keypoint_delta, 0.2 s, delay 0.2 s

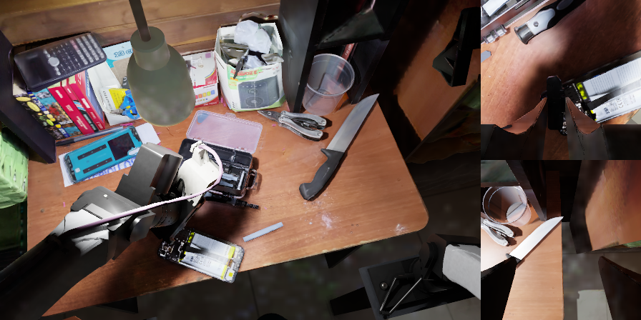R 341 463 383, -17 57 81, 98 1 19, 87. L -117 717 200, 33 89 32, 71 -1 -71, 18. Camera 762, 0 91 41, 100 0 0

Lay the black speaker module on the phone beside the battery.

R500500500 L564496458475498537486498507
